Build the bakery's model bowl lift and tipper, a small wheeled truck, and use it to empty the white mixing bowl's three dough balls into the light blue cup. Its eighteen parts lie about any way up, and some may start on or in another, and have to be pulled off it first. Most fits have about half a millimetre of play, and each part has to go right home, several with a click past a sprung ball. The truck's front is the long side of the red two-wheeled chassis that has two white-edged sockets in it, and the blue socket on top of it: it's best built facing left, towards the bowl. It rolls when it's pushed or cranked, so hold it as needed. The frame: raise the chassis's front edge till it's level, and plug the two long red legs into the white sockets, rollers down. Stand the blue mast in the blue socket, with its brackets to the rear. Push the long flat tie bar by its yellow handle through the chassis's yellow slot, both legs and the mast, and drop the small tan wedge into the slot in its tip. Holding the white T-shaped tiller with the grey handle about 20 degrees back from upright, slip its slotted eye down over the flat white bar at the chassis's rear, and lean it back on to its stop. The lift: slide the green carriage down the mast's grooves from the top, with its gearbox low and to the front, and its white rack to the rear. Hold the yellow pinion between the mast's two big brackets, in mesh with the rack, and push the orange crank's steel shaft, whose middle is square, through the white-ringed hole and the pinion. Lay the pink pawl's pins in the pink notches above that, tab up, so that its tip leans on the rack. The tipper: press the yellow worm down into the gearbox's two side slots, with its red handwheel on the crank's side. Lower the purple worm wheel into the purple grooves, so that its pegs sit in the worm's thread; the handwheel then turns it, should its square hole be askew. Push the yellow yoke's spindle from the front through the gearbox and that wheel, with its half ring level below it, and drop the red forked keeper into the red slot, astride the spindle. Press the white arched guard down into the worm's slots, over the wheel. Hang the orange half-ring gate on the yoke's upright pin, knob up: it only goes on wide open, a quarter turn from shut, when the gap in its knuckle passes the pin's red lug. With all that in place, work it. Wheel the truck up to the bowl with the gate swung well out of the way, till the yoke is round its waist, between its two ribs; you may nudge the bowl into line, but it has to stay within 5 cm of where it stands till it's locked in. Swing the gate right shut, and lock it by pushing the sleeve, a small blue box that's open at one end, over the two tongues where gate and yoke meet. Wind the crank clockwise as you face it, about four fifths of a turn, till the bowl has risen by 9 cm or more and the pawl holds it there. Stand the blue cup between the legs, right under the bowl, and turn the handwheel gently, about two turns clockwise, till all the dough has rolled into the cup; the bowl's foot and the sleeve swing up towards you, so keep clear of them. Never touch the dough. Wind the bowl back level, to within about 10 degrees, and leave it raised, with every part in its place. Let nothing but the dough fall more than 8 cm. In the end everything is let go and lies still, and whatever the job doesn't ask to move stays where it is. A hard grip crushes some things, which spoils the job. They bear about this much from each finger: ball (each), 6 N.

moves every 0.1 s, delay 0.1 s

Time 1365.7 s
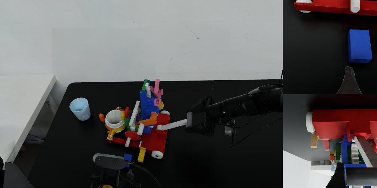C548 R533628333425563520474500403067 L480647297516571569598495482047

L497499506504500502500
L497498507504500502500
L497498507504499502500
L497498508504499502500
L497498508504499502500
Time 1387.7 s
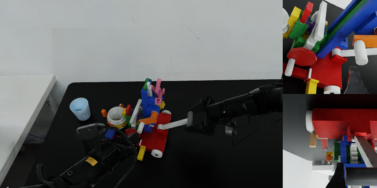C548 R534628334425563521473500404067 L489611309551539577578442478038

hold
hold
hold
L506505508
L510509515
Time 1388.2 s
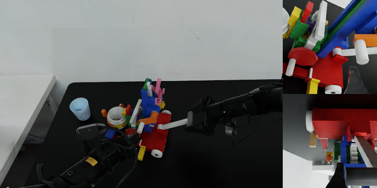C548 R534628334425563521473500404067 L489612309550540577579443478038

L512509519
L511503518502500498500
L509500516503500497500
L508498514503500497500
L507497513503500497500
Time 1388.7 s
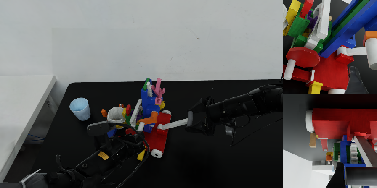C548 R534628334425563521473500404067 L493617314550542576580444479038

L507496512502499497500
L507496511502499498500
L505495509502500498500
L504496509502500498500
L504497509502499498500
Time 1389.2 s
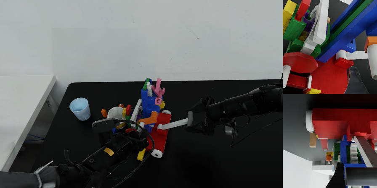C548 R534628334425563521473500404067 L495619317550542576580444478038

L504496507502499497500
L503494506502499497500
L501493505502499497500
L501493504502500497500
L501493504502500498500
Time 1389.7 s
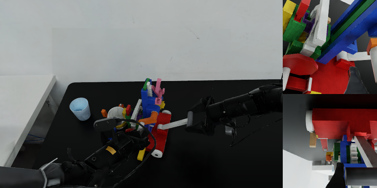C548 R534628334425563521473500404067 L495619318550542576580444479038

L501493504502500498500
L501494503
L501495502
L501497501
L500498501
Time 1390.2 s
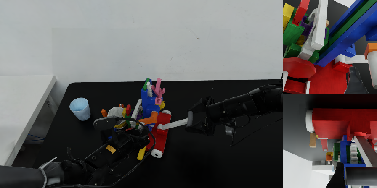C548 R534628334425563521473500404068 L496618319551541576579443478038

hold
hold
hold
L500499499501500500495
L500499500501500500495
